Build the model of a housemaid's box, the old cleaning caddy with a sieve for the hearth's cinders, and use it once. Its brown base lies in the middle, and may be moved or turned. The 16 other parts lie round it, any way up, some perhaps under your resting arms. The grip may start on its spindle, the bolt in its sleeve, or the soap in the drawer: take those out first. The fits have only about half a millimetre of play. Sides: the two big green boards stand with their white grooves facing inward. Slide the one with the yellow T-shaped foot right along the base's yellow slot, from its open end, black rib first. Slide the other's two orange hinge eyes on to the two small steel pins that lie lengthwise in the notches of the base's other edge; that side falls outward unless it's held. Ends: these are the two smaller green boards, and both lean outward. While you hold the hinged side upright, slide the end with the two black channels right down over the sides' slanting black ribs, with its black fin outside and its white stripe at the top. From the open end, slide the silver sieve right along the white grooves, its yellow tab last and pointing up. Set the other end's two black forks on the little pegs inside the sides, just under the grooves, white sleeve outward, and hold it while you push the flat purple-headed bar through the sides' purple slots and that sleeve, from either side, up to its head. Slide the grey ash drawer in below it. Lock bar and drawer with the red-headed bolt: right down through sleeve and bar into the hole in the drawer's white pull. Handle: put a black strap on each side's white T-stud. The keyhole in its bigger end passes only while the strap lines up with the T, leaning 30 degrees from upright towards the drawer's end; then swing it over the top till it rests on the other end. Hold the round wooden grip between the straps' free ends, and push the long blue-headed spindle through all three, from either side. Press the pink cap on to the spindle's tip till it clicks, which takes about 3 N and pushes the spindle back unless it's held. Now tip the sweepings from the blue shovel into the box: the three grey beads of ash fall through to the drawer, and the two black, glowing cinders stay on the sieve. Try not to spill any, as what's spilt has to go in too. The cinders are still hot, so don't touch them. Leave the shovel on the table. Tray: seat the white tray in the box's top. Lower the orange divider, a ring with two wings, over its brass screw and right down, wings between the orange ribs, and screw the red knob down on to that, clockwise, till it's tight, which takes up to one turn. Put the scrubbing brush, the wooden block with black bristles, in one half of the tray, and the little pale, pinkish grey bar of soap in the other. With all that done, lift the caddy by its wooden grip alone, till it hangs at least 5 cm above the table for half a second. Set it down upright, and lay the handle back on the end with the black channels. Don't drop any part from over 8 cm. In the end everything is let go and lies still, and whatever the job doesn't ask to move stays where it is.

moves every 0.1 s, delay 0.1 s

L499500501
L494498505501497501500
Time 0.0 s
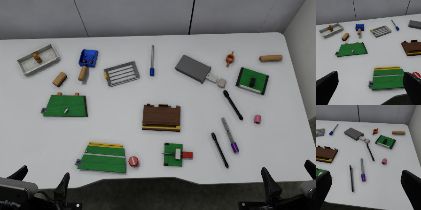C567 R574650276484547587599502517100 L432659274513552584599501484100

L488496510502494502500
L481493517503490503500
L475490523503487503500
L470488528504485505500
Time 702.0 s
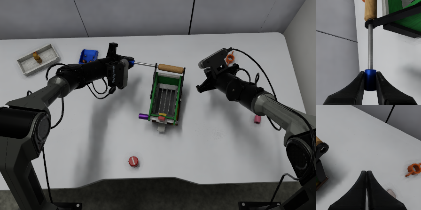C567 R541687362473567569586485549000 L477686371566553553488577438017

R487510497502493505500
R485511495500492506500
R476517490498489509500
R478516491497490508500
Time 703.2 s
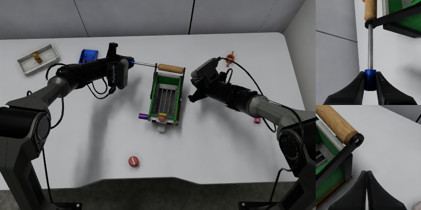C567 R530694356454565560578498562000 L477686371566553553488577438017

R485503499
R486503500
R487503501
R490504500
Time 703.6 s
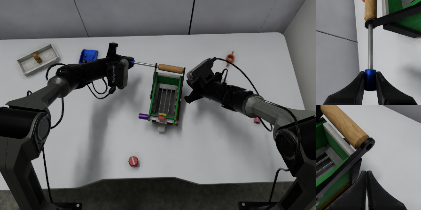C567 R526695356452565559577499564000 L477686371566553553488577438017

R493504500
R496504500
R496503500
R496503500
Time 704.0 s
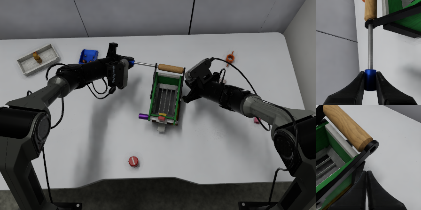C567 R525695356452565559577499564000 L477686371566553553488577438017

R497503500
R496504499
R496504499
R496503499
R496504499
R496504499
R496504499
R496504499
R496504499
R496504499 L501498499500499502490
R497503499 L503497499501498503490
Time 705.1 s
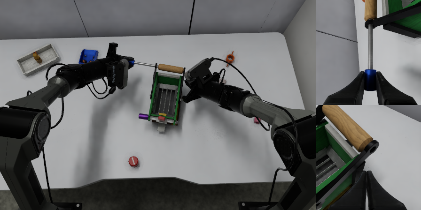C567 R525695356452565559577499564000 L477686371566553553488577438017

L502495499501497505490
L504492498501498506490
L506492497501498504490
L506493496501498503490
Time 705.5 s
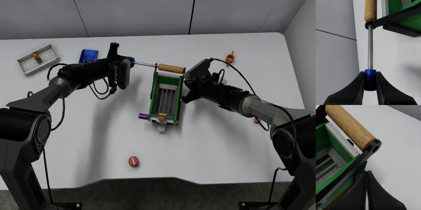C567 R524696356452565558577500564000 L478686371563556554486577437017

L507495496501498502490
L508497496501498500490
L509498497
L510498498
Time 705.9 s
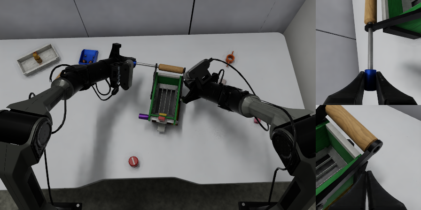C567 R524696356452565558577500564000 L479686370561557555487576437017

L510498500501501500490
L510498500501502500490
L509497501
L511496501501502502490
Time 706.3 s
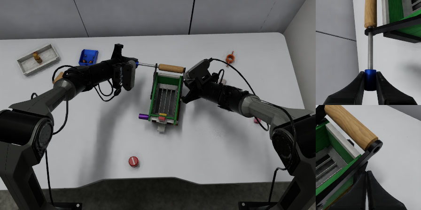C567 R524696356452565558577500564000 L481686370561556556487577437017

L512495499502501502490
L511495498502500502490
L510497498502499501490
L509498498
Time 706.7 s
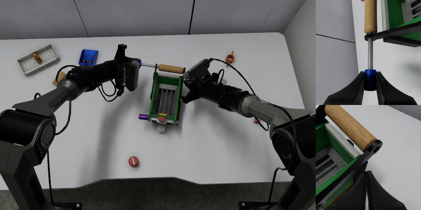C567 R524696356452565558577500564000 L484686369561557555486576437017

L509498498501500499490
L509498500
L509498500
L509498501501502500490
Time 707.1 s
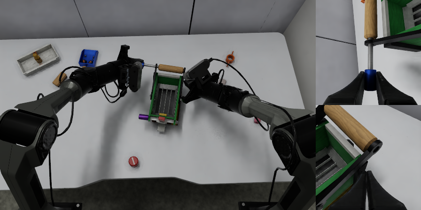C567 R524696356452565558577500564000 L486686369561556556487577437017

L510497501501501501490
L511495501501501502490
L511494499
L509495499502499502490
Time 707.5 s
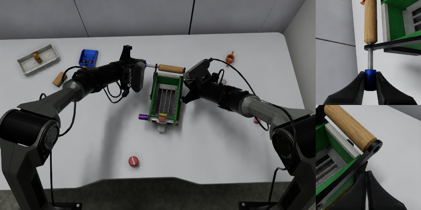C567 R524696356452565558577500564000 L488686368562556555487576437017

L506496500
L504496502502500500490
L502497502
L501497502
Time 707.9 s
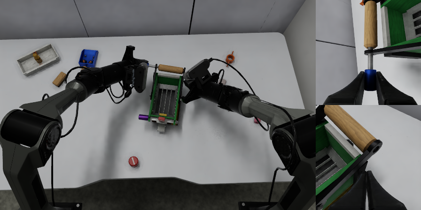C567 R524696356452565558577500564000 L490686368561557555486576437017

L501496502
L501497501
L501497501
L501497502
L501497501
L501497501
L501497502
L501497501
L501497501
L501497501
L501497501
L503497499
L504498498501499498490
L504498498
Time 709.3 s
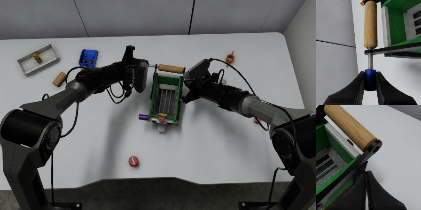C567 R524696356452565558577500564000 L490686368561556556486577437017

L504498498
L504497499
L504497499
L504497499
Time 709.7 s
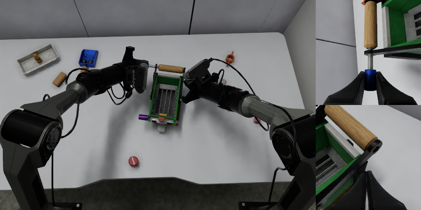C567 R524696356452565558577500564000 L490686368561556557488577437017

L504497499
L503497499
L503497499
L503497499
L503497499
L502497499
L502497499
L502497499
L502497499
L502497499
L502497499
L502497499
L501498500
L501498500
L501498500
hold
hold
L501498500
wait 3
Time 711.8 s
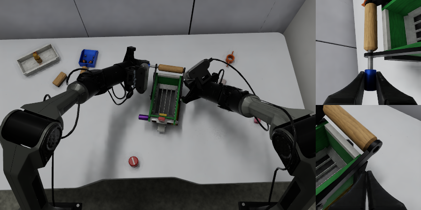C567 R524696356452565558577500564000 L491686368561555556488577437017

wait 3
L502500501
L504499501
L506499501
L507498500501500501490
L507498499
L507498498500498501490
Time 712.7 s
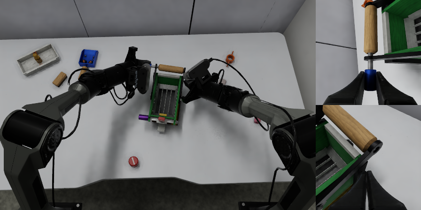C567 R524696356452565558577500564000 L492686367561555557488577438017

L508500498500499499490
L508502498500500497490
L507502499500501497490
L507504500499501497490
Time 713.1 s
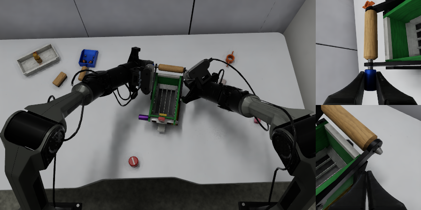C567 R524696356452565558577500564000 L494685367561555558489578438017

L507504501499501498490
L508503502499502498490
L508500501500502500490
L508498501
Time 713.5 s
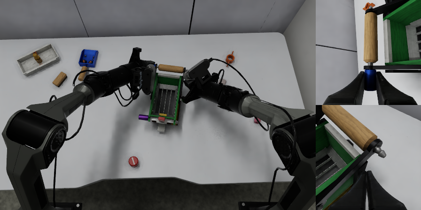C567 R524696356452565558577500564000 L495686367562554557489578438017

L508499499
L507500499500500499490
L507500499
L507500498
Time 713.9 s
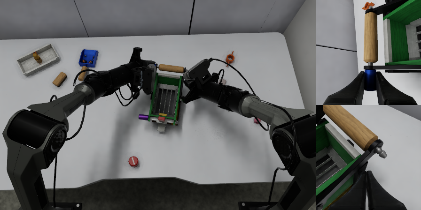C567 R524696356452566558577499564000 L496686367561555557489578438017

L507500498
L506500498
L506500498
L506500498
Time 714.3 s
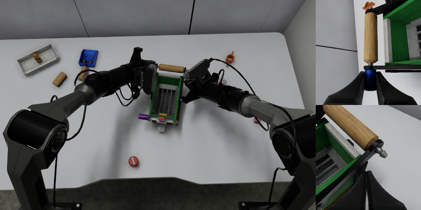C567 R524696356452566558577499564000 L496686367561555558488578438017

L506500498
L506500498
L506500498
L506500498
L506500498
L506500498
L506500498
R515499502500503500540 L506500498
R530499503500505500540 L506500498
R527499501500504500536 L506500498
R531499504499508497517 L505500499
R538500509499512494505 L504500499
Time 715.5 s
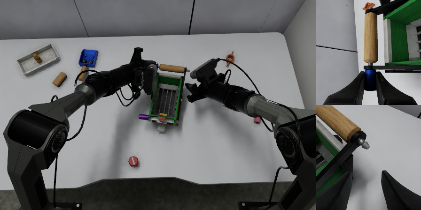C567 R530696357455566560580500560044 L496686367561554557489578438017

R540500510499513493500 L503500499
R546502510497516492500 L503501499
R549501509496517492500 L503501499
R544500507496516493500 L503500499
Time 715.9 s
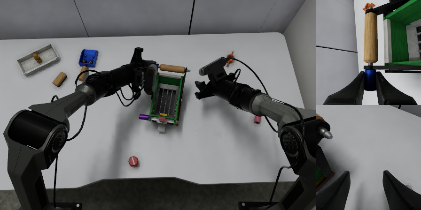C567 R541698359467570563587496550047 L497686367561554557489578438017

R546500504495517493500 L502501499
R547501501494518494500 L502501499
R542500500495516495500 L502501499
R544500496493516495500 L502501499
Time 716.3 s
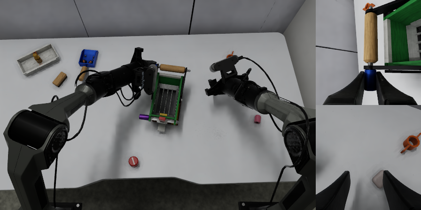C567 R553699360482575563593492535047 L497686367561554557489578438017

R546501493492517494500 L502500499
R540501493492514495500 L502500500
R540502488491515496500 L502500499
R542502484489516496500 L502501500
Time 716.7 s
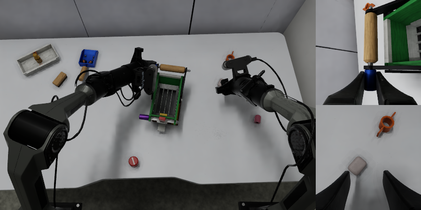C567 R565701359496581559597490521047 L497686367561554557489578438017

R534501486491513497500 L502501499
R534501481489514497500 L502500499
R535502476487515498500 L502500500
R537502470484517499500 L502501500
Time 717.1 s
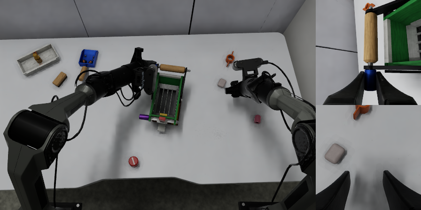C567 R575702354506587549599489508047 L497686367561554557489578438017

R535503465482518501500 L502500500
R529502462481517503500 L502500499
R523501461481515505500 L502501499
R515499472486510504500 L502501499
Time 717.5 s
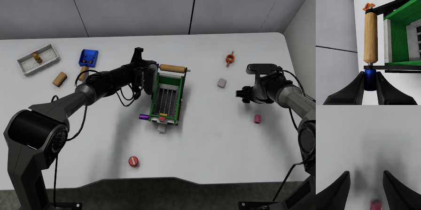C567 R584704344512595530599490491047 L497686367561554557489578438017

R510497474488508505500 L502501499
R507496475489508505500 L502500500
R506496474488508505500 L502501499
R505496480491506504500 L502501499
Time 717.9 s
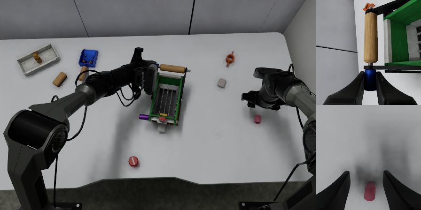C567 R587704337509598517598494483047 L497686367561554557489578438017

R503495483492504504500 L502500500
R502495485493504504500 L502500500
R501494486494504504500 L502500500
R501494485494504504500 L502500499
